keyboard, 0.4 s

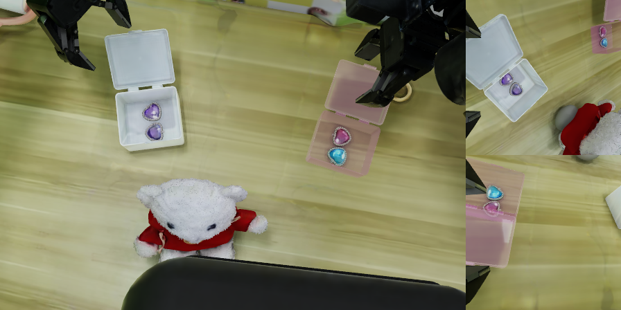R 199 815 244, -41 88 -22, 8 28 96, 78. L -184 770 282, 39 82 -41, -56 -14 -82, 77. Camera 920, 0 99 15, 100 0 0

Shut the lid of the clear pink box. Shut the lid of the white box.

R> d3 f1 w8 k4 e15 j1 x1 L> a8 f27 w14 k3 q8
